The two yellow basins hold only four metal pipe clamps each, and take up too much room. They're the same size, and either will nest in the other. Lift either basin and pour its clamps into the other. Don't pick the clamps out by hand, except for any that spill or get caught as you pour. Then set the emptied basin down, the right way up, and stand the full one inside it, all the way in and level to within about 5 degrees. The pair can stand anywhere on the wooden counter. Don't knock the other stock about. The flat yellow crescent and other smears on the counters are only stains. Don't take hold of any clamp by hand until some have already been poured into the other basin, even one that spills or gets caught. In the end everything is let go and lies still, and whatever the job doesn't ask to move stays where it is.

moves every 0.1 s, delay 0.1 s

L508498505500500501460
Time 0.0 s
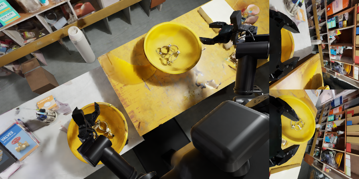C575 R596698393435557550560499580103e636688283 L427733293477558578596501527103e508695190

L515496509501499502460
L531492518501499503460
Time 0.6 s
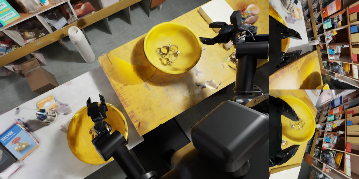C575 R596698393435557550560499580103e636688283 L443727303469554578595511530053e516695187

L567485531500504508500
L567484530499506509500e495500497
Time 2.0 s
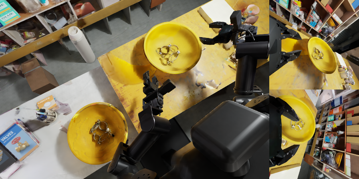C575 R596698393435557550560499580103e636688283 L526713333505555583570557457051e488691209

L527500508499524511500
L523500508499523510500
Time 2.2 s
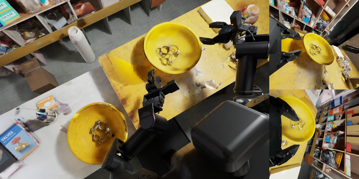C575 R596698393435557550560499580103e636688283 L533713334516557580557561445051e482688214

L522502507499523510500
L520502507500524509500
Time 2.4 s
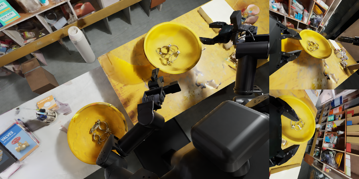C575 R596698393435557550560499580103e636688283 L538714335526559576543564436051e477684218

L519504506500524509500
L514505506500523509500
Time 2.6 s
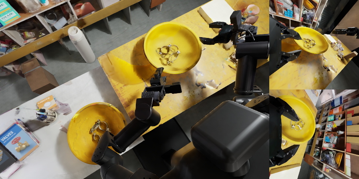C575 R596698393435557550560499580103e636688283 L544715336536561570527565429051e473680222

L515506506500523509500
L511505506500520508500
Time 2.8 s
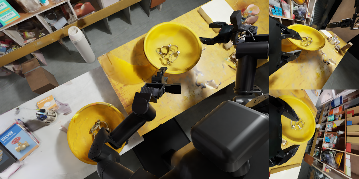C575 R596698393435557550560499580103e636688283 L549717336546565561506566425051e469676227

L511504506500518507500
L508503505500513505500
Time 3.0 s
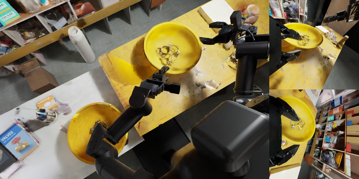C575 R596698393435557550560499580103e636688283 L551718336549567556496566425051e468673230

L505502504500509503500
L503501502500505501500
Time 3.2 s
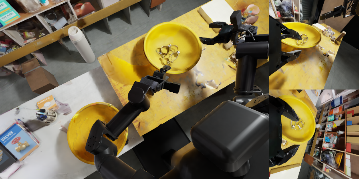C575 R596698393435557550560499580103e636688283 L552718337552568551487566426051e468671234

hold
hold
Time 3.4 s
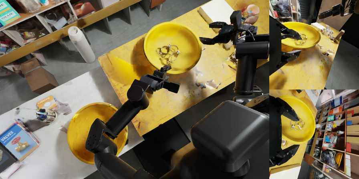C575 R596698393435557550560499580103e636688283 L552719338553568550486566426051e468670235

hold
hold
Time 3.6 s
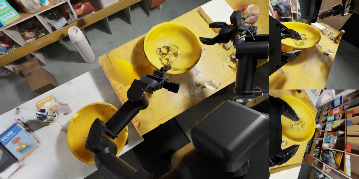C575 R596698393435557550560499580103e636688283 L552719338553568550485566426051e468670235

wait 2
L503502501
L505505503
L509516507
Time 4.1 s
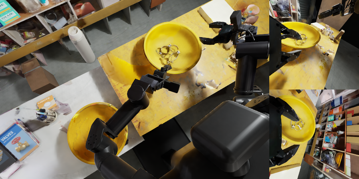C575 R596698393435557550560499580103e636688283 L553719338553568550485566426051e469671235

L511527509
L519537514
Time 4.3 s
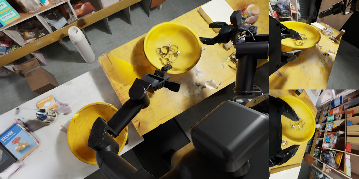C575 R596698393435557550560499580103e636688283 L555724340553568551485566426051e472672237

L525541521
L526536521500500500493
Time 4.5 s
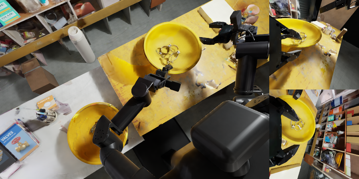C575 R596698393435557550560499580103e636688283 L558730344553568551485566426051e476673240

L524529519500500500493
L518521514500500500487
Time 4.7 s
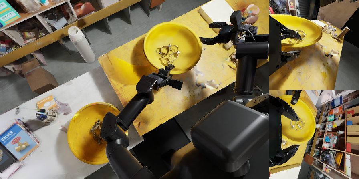C575 R596698393435557550560499580103e636688283 L563737348553568551486566426048e482674244

L513515510500500500490
L506508505500500500460
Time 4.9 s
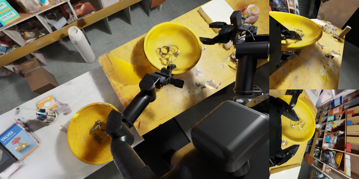C575 R596698393435557550560499580103e636688283 L566741350553568551486566426041e487675247

L502503501499500501461
L500500500500500500472
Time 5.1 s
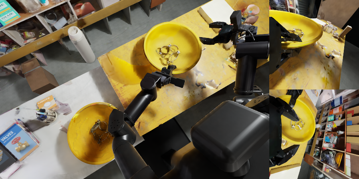C575 R596698393435557550560499580103e636688283 L567743351553569550485565426024e489675248

L501496503501500500482
L502495503501500499483
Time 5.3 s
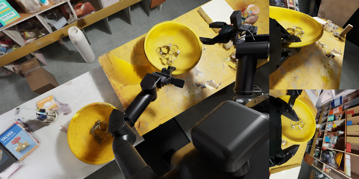C575 R596698393435557550560499580103e636688283 L567743350552569549485565425018e489675248

L502495503501500499483
L501490503
L501484503
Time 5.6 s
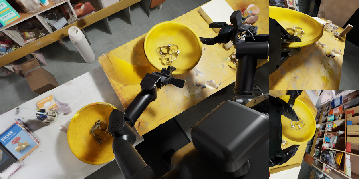C575 R596698393435557550560499580103e636688283 L567743350552570549485564425018e489675248

L502474504
L502464505
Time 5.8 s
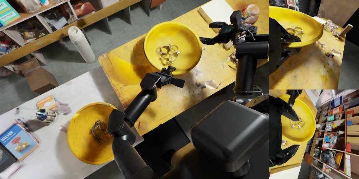C575 R596698393435557550560499580103e636688283 L567742350552570549485564424018e488674248

L502459506503500499490
L502460506
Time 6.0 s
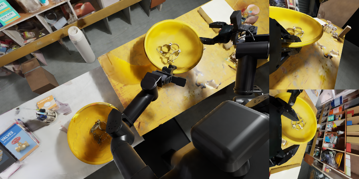C575 R596698393435557550560499580103e636688283 L567736350552570549485564424018e486674248

L501467505
L501473505
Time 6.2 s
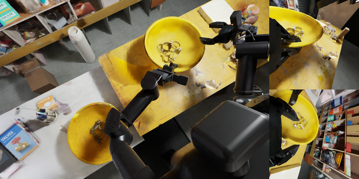C575 R596698393435557550560499580103e636688283 L567730350552570549485564425018e485673248

L500483504e494493504
L501489505e496494504
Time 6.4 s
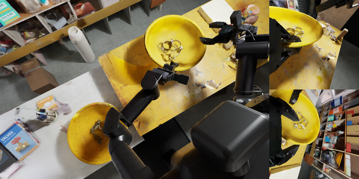C575 R596698393435557550560499580103e636688283 L567727350552570549485564425018e484672248

L501492504
L501493504
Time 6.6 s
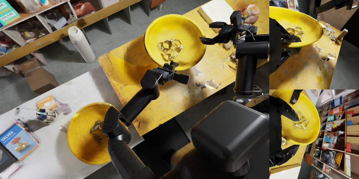C575 R596698393435557550560499580103e636688283 L567727350552570549485564425018e483671248

L502493504
L502493503
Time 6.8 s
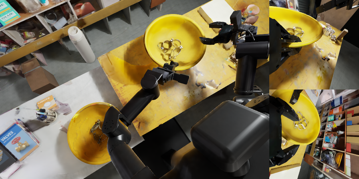C575 R596698393435557550560499580103e636688283 L567727350552570549485564425018e483671248

L502494502
L501495502
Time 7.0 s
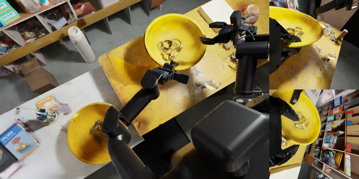C575 R596698393435557550560499580103e636688283 L567726350552569550485565425018e483671249

L500497502
L500498502
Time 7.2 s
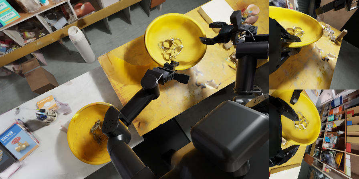C575 R596698393435557550560499580103e636688283 L567725351553569550485565426018e483671249

hold
hold
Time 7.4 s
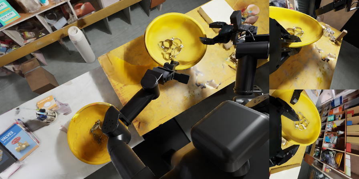C575 R596698393435557550560499580103e636688283 L567725351553569550485565426018e483671249

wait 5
L493498498
L486497497499500500490
L473495492497499500490
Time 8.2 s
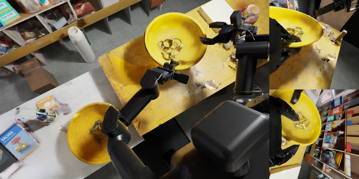C575 R596698393435557550560499580103e636688283 L566724351553569550485566426018e482671248

L465493487495499500490
L457490476494499499490
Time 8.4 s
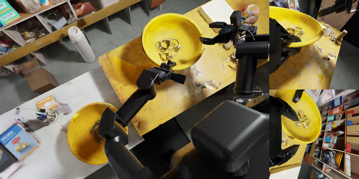C575 R596698393435557550560499580103e636688283 L561723349553570548486564424018e478670246

L452487468493498499490
L450486456492497499490
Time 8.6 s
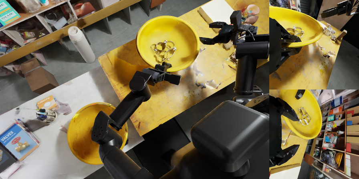C575 R596698393435557550560499580103e636688283 L552721344553571546487560421018e472669241

L450486448490496499490
L455487442490496499490
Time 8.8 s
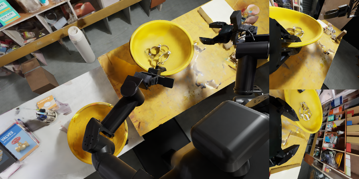C575 R596698393435557550560499580103e636688283 L541717332553574541490554417018e462666231

L458487440490496499490
L462486436490496498490e474488442
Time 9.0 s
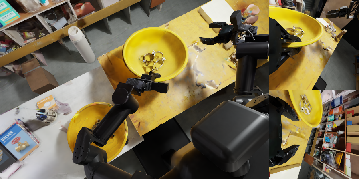C575 R596698393435557550560499580103e636688283 L535714324553576539492550414018e457664224

L463487435490496498490e478485439
L467488434490496498490
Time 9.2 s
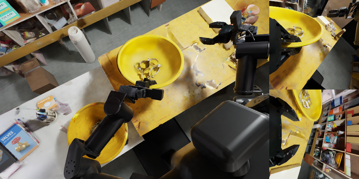C575 R596698393435557550560499580103e636688283 L528710311553577536495545411018e452661213

L469490432489496498490
L470489431489495499490
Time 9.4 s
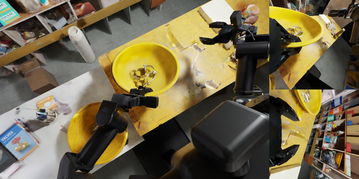C575 R596698393435557550560499580103e636688283 L522707299554578532498539408018e448656201

L470489431490495499490
L472489431490495499490
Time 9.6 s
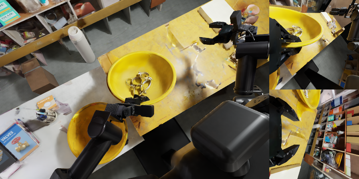C575 R596698393435557550560499580103e636688283 L517704286554579529502533406018e446647189

L473491429489495499490
L474491428488495499490
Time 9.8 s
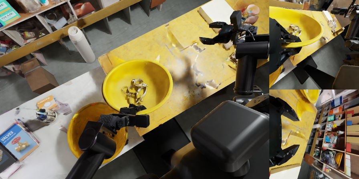C575 R596698393435557550560499580103e636688283 L512701273555579526505528404018e445634177

L474490428488495498490
L475490429488494498490
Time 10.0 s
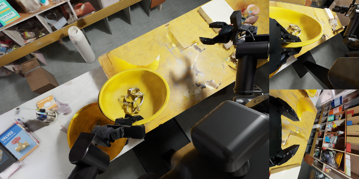C575 R596698393435557550560499580103e636688283 L509697260556580523508522403018e448619167

L476491427488493498490e541416474
L477490427488493497490e545425482
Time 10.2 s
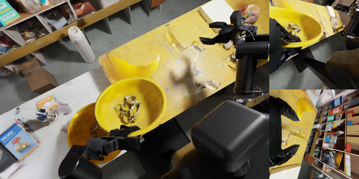C575 R596698393435557550560499580103e636688283 L504694244557580520512516402019e457599159

L477490427486493497490
L478489428486492497490
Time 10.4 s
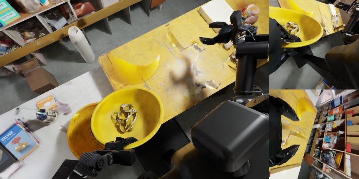C575 R596698393435557550560499580103e636688283 L501692233558580516514510401019e463589157

L480487430488491496490
L482486431489491496490
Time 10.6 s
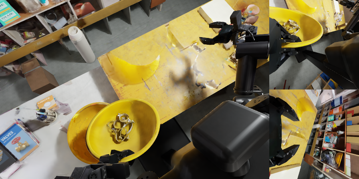C575 R596698393435557550560499580103e636688283 L498689220560579512518502402019e471580155

L483486432488491496490
L486486440489492495490
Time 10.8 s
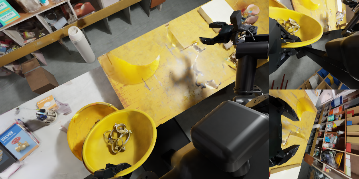C575 R596698393435557550560499580103e636688283 L494685204562578509523494403019e479574154

L489487447490492495490
L492488459491492496490
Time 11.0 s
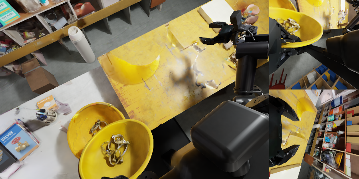C575 R596698393435557550560499580103e636688283 L492683196563577508525489404019e481572154

L495489467492492496490
L499489487493492496490
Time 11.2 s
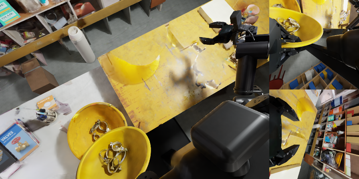C575 R596698393435557550560499580103e636688283 L491681189565576507529484406019e483571155

L503490502492492495490
L506488519491491494490
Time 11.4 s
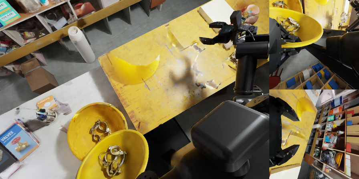C575 R596698393435557550560499580103e636688283 L490679189566575507534479408019e483569157

L509487528490490493490
L507485538489488492490
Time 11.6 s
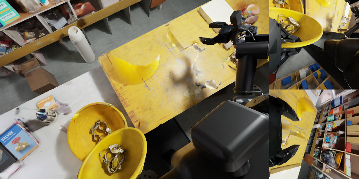C575 R596698393435557550560499580103e636688283 L491677195568573509539474412019e482566161

L505485543488486490490
L501486544488485489490
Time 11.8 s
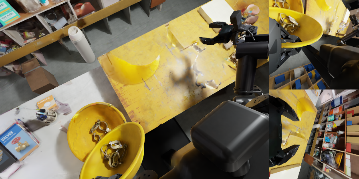C575 R596698393435557550560499580103e636688283 L492674208572568512548465419019e479563169

L499487542488486488490e485492540
L493489540488486488490
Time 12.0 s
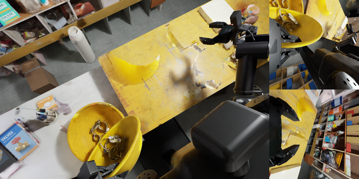C575 R596698393435557550560499580103e636688283 L492671215575565515552458425019e477562174

L489490539489485488490
L483492536490484488490
